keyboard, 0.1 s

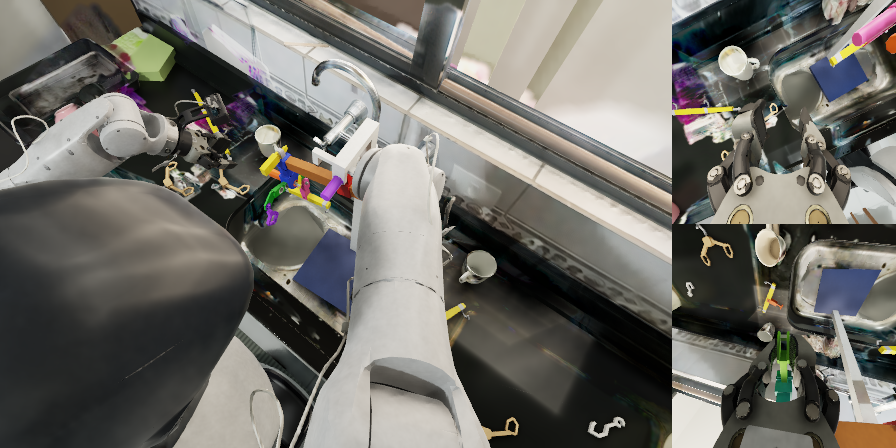R 119 647 235, 16 98 -12, -81 20 55, 17. L -258 728 547, 58 77 28, 44 0 -90, 42. Camera 931, 0 89 45, 100 0 0

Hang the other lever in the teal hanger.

R> f2 s1 i1 x17
